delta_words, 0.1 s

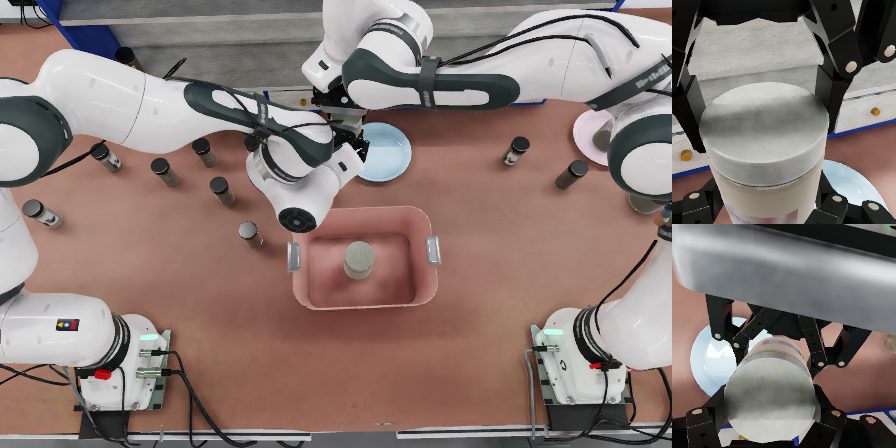R 19 809 564, 1 100 1, -100 1 10, 71. L 20 868 563, 27 46 85, 95 0 -30, 71. Camera 1045, -1 94 35, 100 1 0

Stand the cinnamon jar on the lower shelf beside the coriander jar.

R left 2 down 1 tipaway 0 close 34 L left 2 up 4 near 1 tipaway 0 close 41
